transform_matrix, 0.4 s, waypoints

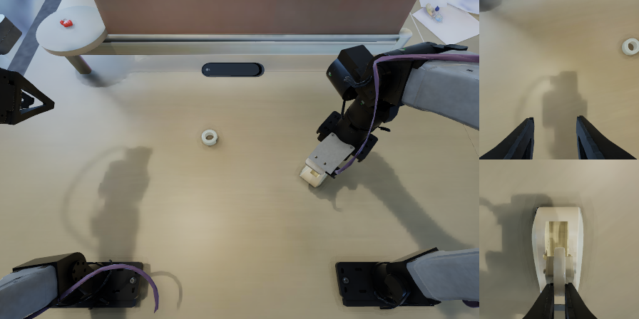R 265 -212 99, -5 3 -100, 67 74 -1, 7. L 272 321 282, 46 -11 -88, -20 -98 1, 31. Camera 56 1 559, 39 0 -92, 0 -100 0
right matrix: -0.740 0.671 -0.050 0.265 0.670 0.742 0.029 -0.212 0.057 -0.012 -0.998 0.099; gripper: 0.007
left matrix: 0.864 -0.204 0.461 0.272 -0.174 -0.979 -0.108 0.321 0.473 0.013 -0.881 0.282; gripper: 0.031

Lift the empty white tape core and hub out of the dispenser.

right matrix: -0.698 0.713 -0.074 0.262 0.712 0.701 0.041 -0.206 0.081 -0.024 -0.996 0.130; gripper: 0.001
left matrix: 0.721 -0.499 0.481 0.271 -0.412 -0.866 -0.282 0.271 0.558 0.005 -0.830 0.267; gripper: 0.030
